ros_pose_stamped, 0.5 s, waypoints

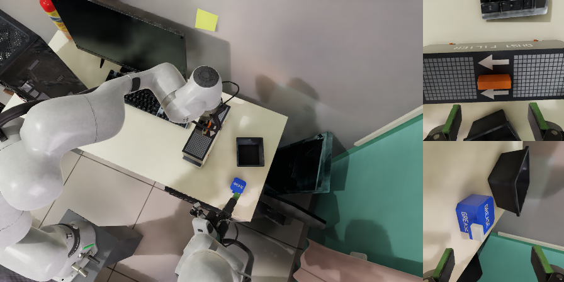R 415 -164 76, 90 -10 -43, 43 -2 90, 85. L 615 56 166, 0 -1 -100, 100 2 0, 74. Camera 294 -122 1147, 26 13 -96, 47 -88 1
right_pose: {position: {x: 0.4152, y: -0.1641, z: 0.0755}, orientation: {x: 0.623, y: 0.574, z: 0.349, w: 0.402}}
right_gripper: {position: 0.0853}
left_pose: {position: {x: 0.6151, y: 0.0565, z: 0.1661}, orientation: {x: 0.701, y: 0.714, z: -0.003, w: 0.002}}
left_gripper: {position: 0.0744}

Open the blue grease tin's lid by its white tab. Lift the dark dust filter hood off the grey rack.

right_pose: {position: {x: 0.4177, y: -0.1561, z: 0.0732}, orientation: {x: 0.621, y: 0.571, z: 0.363, w: 0.395}}
left_pose: {position: {x: 0.6155, y: 0.0574, z: 0.1673}, orientation: {x: 0.704, y: 0.710, z: 0.003, w: -0.001}}
left_gripper: {position: 0.0747}
